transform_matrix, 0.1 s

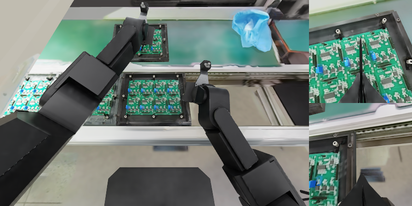R 535 -113 -14, 66 13 -74, -3 -98 -20, 0. L 784 70 40, 69 -11 -71, -21 -98 -5, 4. Base. Camera 220 24 431, 50 0 -86, 0 -100 0
right matrix: 0.751 -0.026 0.660 0.535 -0.152 -0.979 0.134 -0.113 0.643 -0.201 -0.739 -0.014; gripper: 0.000
left matrix: 0.689 -0.215 0.692 0.784 -0.190 -0.975 -0.114 0.070 0.699 -0.053 -0.713 0.040; gripper: 0.004
base: 0.000 0.000 0.000

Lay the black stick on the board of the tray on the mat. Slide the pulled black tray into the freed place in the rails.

right matrix: 0.763 -0.011 0.646 0.531 -0.140 -0.979 0.148 -0.104 0.631 -0.204 -0.748 -0.018
left matrix: 0.688 -0.220 0.691 0.784 -0.181 -0.975 -0.130 0.067 0.702 -0.036 -0.711 0.042; gripper: 0.000
